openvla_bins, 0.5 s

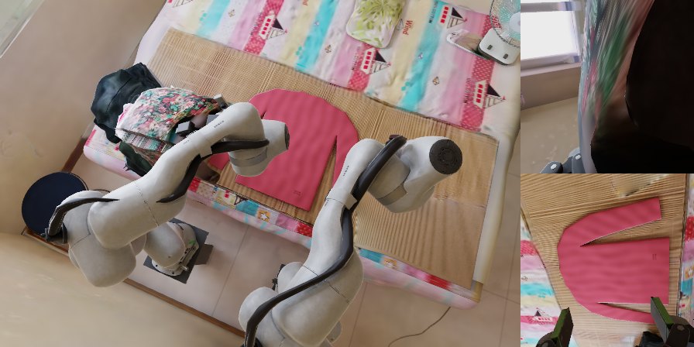R 361 -40 890, 2 -2 100, -42 91 3, 87. L -250 -114 872, -93 -6 36, 33 30 90, 38. Camera 1338, -1 -28 -96

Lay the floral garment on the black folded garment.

128 128 128 128 128 128 254 79 140 137 131 113 149 1
